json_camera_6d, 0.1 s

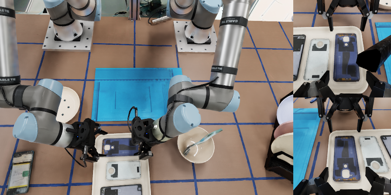R -164 190 756, 59 36 72, 4 88 -47, 84. L -44 187 764, -52 43 74, -5 -88 47, 83. Camera 814, 7 -48 -88
{"right": {"position": [-0.164, 0.190, 0.756], "rotation": [0.806, -0.308, -0.506, 0.042, 0.882, -0.470], "gripper": 0.084}, "left": {"position": [-0.044, 0.187, 0.764], "rotation": [-0.852, -0.212, -0.478, -0.047, -0.880, 0.473], "gripper": 0.083}}

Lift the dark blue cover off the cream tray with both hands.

{"right": {"position": [-0.162, 0.192, 0.761], "rotation": [0.805, -0.312, -0.504, 0.046, 0.881, -0.471], "gripper": 0.084}, "left": {"position": [-0.046, 0.190, 0.769], "rotation": [-0.852, -0.214, -0.478, -0.045, -0.879, 0.474], "gripper": 0.084}}
